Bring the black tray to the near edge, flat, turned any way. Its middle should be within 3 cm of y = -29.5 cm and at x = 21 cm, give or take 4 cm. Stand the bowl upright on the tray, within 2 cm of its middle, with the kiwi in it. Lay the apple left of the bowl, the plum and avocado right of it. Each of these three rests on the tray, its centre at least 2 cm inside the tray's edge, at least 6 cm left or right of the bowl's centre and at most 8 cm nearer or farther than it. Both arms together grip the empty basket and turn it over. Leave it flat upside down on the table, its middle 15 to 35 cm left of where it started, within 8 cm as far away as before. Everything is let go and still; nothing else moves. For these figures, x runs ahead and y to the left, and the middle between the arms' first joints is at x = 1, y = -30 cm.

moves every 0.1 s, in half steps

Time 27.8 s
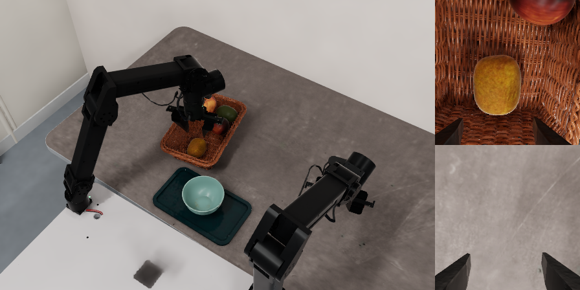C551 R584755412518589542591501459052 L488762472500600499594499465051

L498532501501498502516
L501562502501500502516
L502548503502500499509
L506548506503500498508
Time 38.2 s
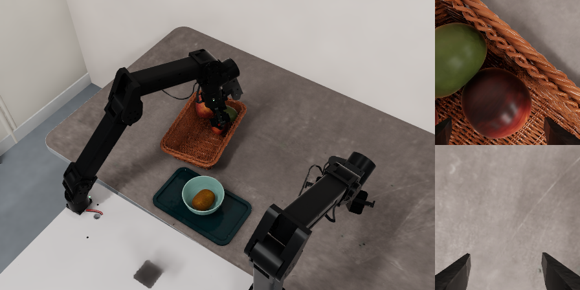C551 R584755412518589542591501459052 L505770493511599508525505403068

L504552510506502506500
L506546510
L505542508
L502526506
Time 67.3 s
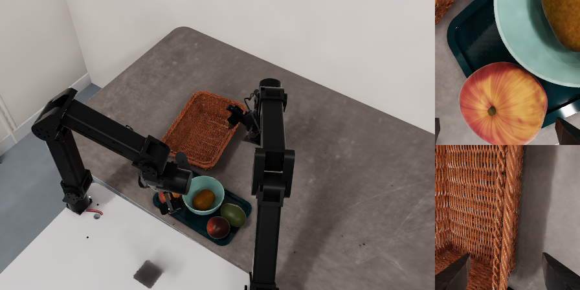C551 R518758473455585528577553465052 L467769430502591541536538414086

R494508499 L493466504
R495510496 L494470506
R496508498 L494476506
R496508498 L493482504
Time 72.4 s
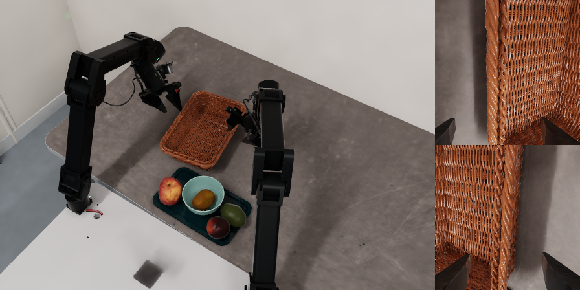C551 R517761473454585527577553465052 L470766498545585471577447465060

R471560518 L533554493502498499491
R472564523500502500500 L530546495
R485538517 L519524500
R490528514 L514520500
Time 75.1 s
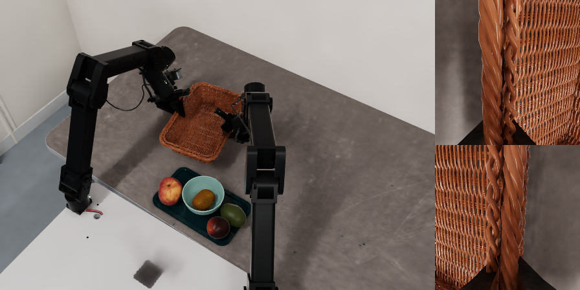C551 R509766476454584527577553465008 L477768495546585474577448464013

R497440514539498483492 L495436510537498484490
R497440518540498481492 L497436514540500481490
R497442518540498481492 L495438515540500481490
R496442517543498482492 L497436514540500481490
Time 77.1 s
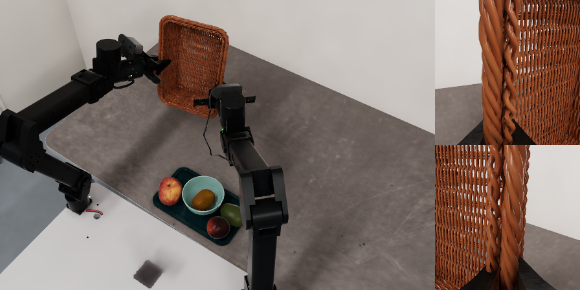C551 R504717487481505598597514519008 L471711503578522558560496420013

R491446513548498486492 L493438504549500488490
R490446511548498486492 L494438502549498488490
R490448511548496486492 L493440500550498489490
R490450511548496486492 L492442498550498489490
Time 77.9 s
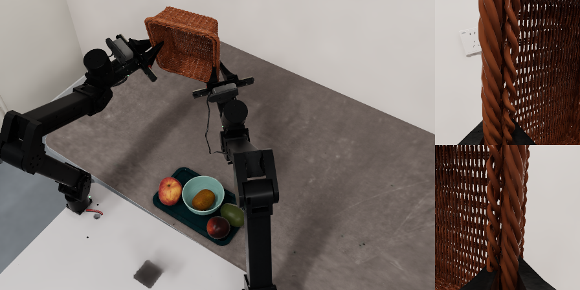C551 R503704493476458588597491523008 L467694504576481562564529429013

R487458506546494487492 L489454490548496491490
R487460506546494487492 L488456489548496491490
R486464504546494487492 L490458488547494492490
R486466504545494488492 L490462488547494492490
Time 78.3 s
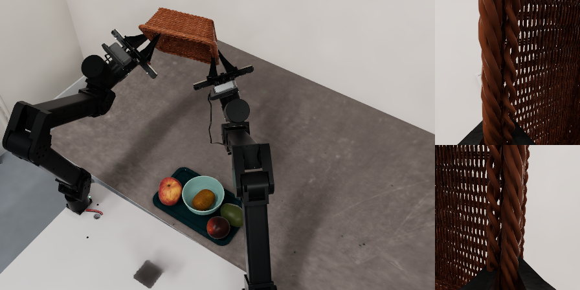C551 R501695497469435569595478521008 L465685504572457554569545444013

R486470504544492487492 L489468486545494493490
R485474507544492487492 L489472486544492491490
R485478507542492488492 L490476488542492492490
R485484507537492488492 L491480489539492494490
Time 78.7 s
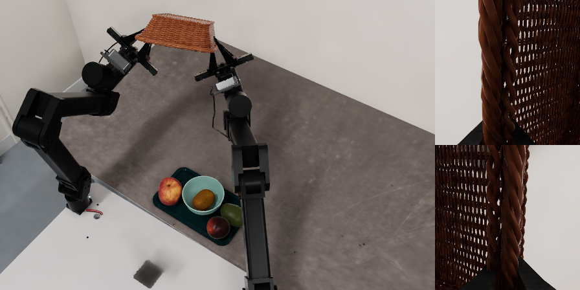C551 R500689499462420546593467518008 L463679501567439543574554461013

R488496503521496492540 L493488493524496497490
R489510502504498495540 L496496498509498499490
R493514504498500497531 L496496500
R494518509495500496511 L494492502
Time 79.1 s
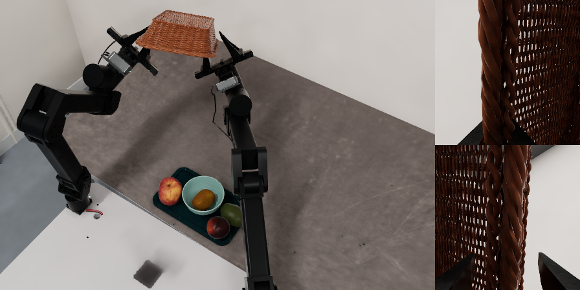C551 R500687498460417539592464516046 L464679501567437539574557464013

R506542498487500487500 L490484504
R519564485479500478500 L488478508
R539556468477506475500 L488478508
R551544461476514473500 L489482505
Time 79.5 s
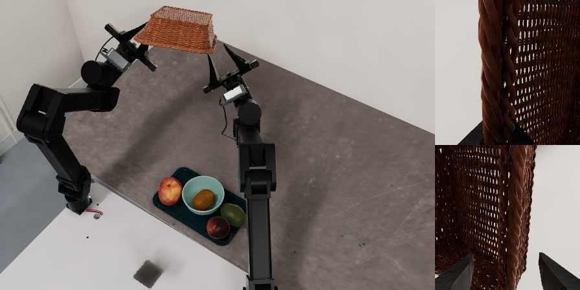C551 R505697494452429552587456521047 L462677502567437539574557466013

R531524473485510481500 L492488503
R526522474483510485500 L494516513501494509490
R536536470471514485500 L494544525503488519490
R546532461469518489500 L495566534506484527490
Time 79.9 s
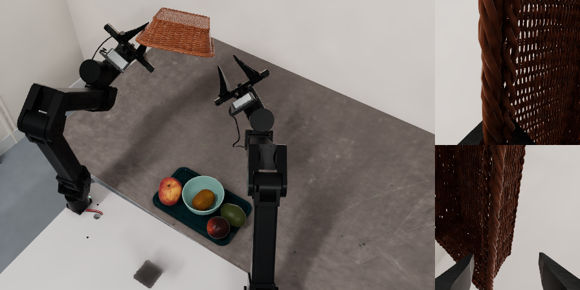C551 R512701487450443565585451522047 L462682505570442541571564469013

R551528461469520496500 L496570535506482532490
R532528475476514499500 L495546522508486523490
R527528478477514505500 L495546522508486523490
R531532473474516512500 L496556527510484527490
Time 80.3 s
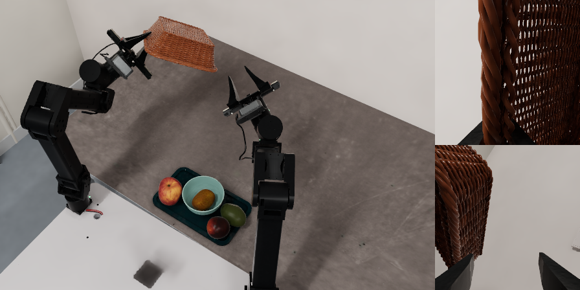C551 R518705480457454578587456522047 L461693510576454545560576477013

R527522478479514511500 L496550524507488522490
R528520477481514515500 L497550525506486525490
R529530472476516518500 L494554528508484528490
R524524478481512515500 L494548525507486522490
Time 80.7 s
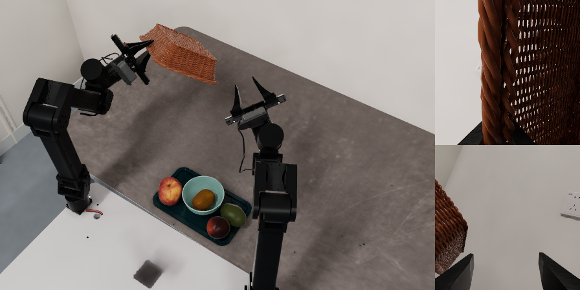C551 R523708475468462587593468519047 L461705516579466551548586483013

R525520477479512516500 L496552527508486523490
R528528470475514516500 L497554528511486529490
R525522477480512513500 L495546522508488523490
R525522477478514514500 L494548525508486523490
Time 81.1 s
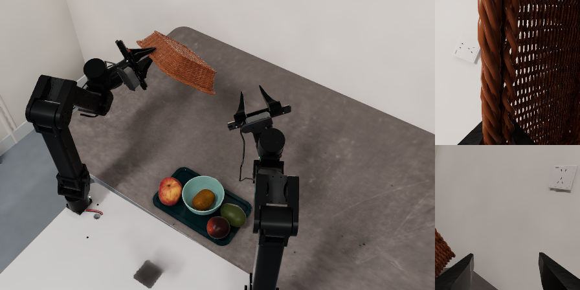C551 R527711470478472594596479516047 L460715520580477555534593488013

R527530471476514518500 L495554529511486529490
R522522474481512515500 L494546525508486523490
R522524474478512514500 L494546528509486525490
R527526468475514516500 L493550530513484527490
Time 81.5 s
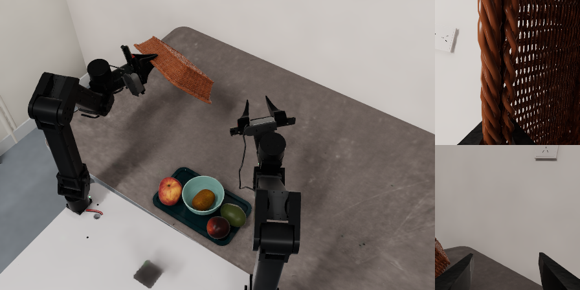C551 R531715464488484598599491510047 L460726525579489561519598493013

R522522474480512513500 L494546528509486522490
R520524480483510511500 L494542520509488518490
R517522482485508510500 L496538517510492515490
R517516482486508509500 L497538514509494514490
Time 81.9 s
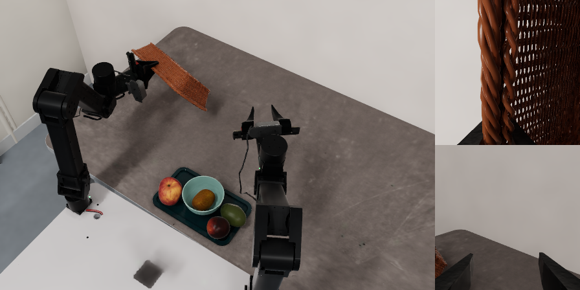C551 R534718461495493600600499505047 L458736529576497565508600495013

R514512484490506506500 L498526511509494511490
R508510490495504503500 L499516506510496505490
R502504496 L499512503509498504490
L501508502507500500490
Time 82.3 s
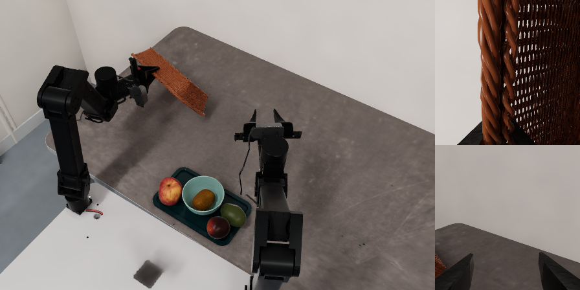C551 R536719459498498600600503502047 L458743530574501567502600496013

L501504502507500500490
L502502499507500500490
L500506500507498500490
L500508500
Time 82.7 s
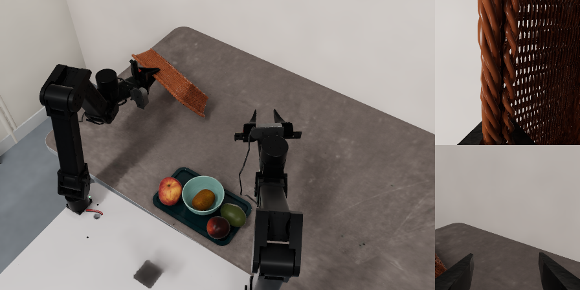C551 R536719459498498600600503502047 L458744530574500567501600499013

L498508501
L498506501
L500504500
hold
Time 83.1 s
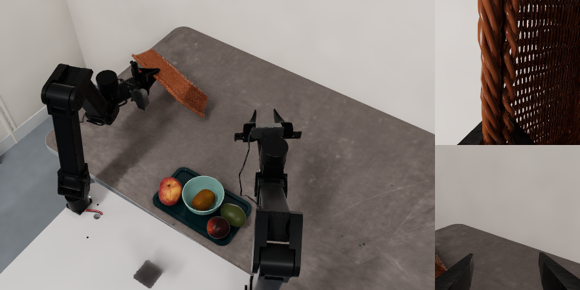C551 R536719459498498600600503502047 L458745531574499568501600501013

hold
L497504499
hold
hold
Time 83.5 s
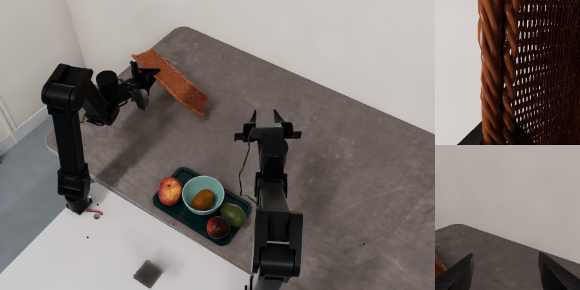C551 R536719459498498600600502502047 L458745531574498568501600501013

hold
hold
L492508495497500502514
L485512488496502505500
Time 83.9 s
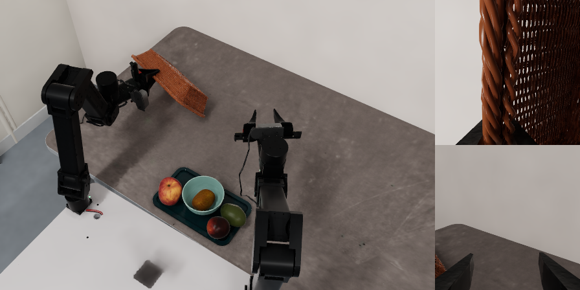C551 R536719459498498600600502502047 L457746530573500568501600499019

L477520479494504509521
L476520473496506509512
L475524471496506512524
L475526471492504514519
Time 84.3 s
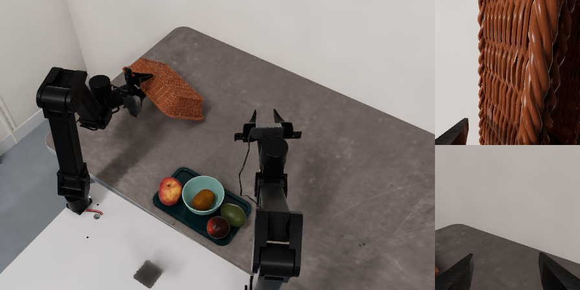C551 R536719459498498600600502502047 L452752526573509567495600493048

L478530473490504518528
L481536477488504519519
L485544481486504523523
L490546485483504525514
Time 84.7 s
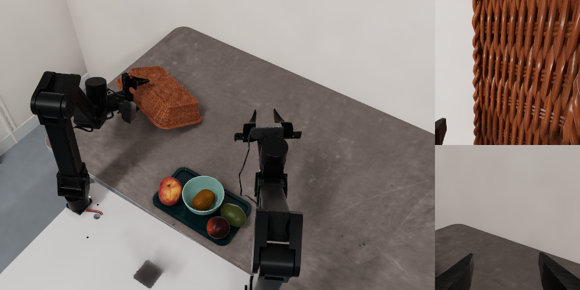C551 R536719459498498600600502502047 L448759522572522566484597484076

L496546490483504525510
L498546494483504525500
L497544495484504524500
L497542492485504521500
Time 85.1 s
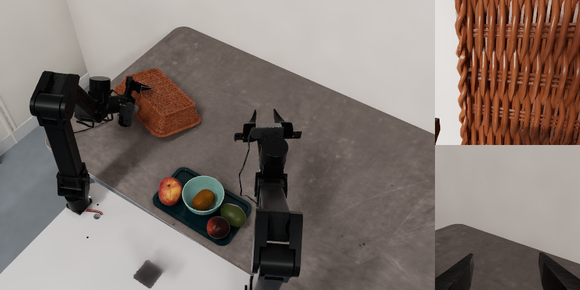C551 R536719459498498600600502502047 L446770521566544561468590470086

L485530484487504517500
L477518475491504513500
L472506471496504509500
L471502469499504506500
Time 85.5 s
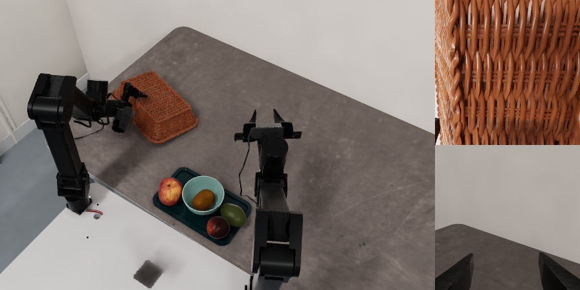C551 R536719459498498600600502502047 L441775516562553558460585464086

L470498467499506503500
L469494465498506501500
L469492463500508500500
L471494462500508500500
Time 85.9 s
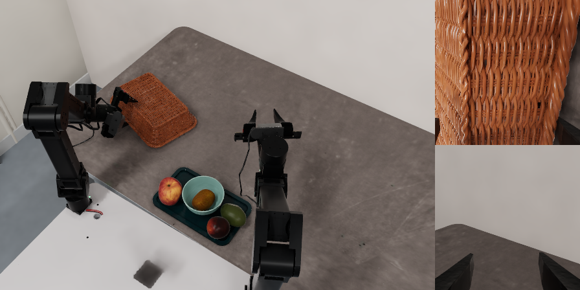C551 R536719459498498600600502502047 L433775510560556557459583462086

L469472458500508500500
L465450456500506500500
L470416460500508500500
L480394465499508498500
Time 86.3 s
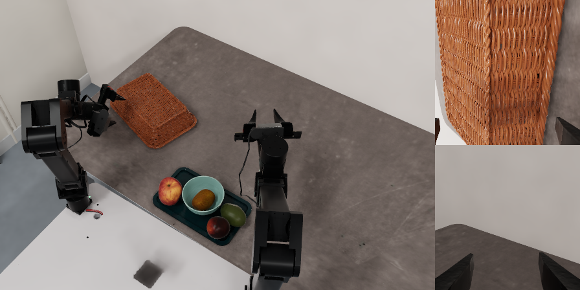C551 R536719459498498600600502502047 L425763505559557557457582463086

L496428474498508497500
L504478481498506497500
L507500488
L507494496
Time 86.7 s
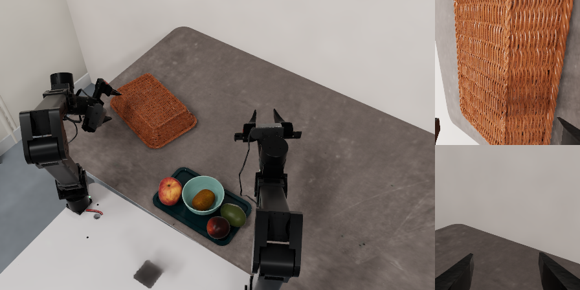C551 R536719459498498600600502502047 L424758502560557556457582462086

L506492498
L505492497
L505494497
L503496498
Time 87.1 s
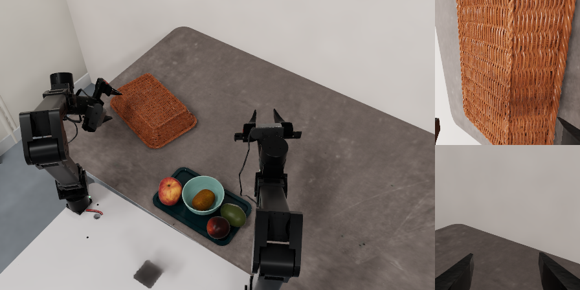C551 R536719459498498600600502502047 L425757502561556556457583464086

hold
hold
hold
hold
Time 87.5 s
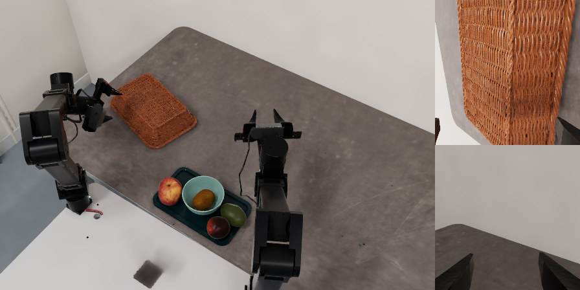C551 R536719459498498600600502502047 L425757502561556556457583464086

hold
hold
hold
hold
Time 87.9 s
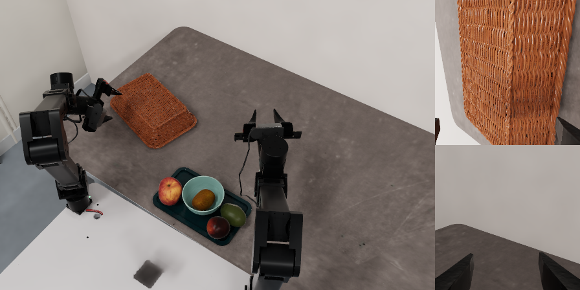C551 R536719459498498600600502502047 L425757502561556556457583464086

hold
hold
hold
hold
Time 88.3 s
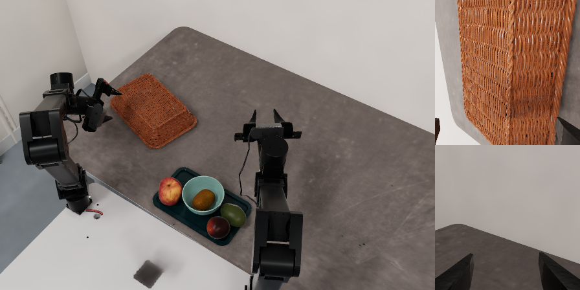C551 R536719459498498600600502502047 L425757502561556556457583464086

done
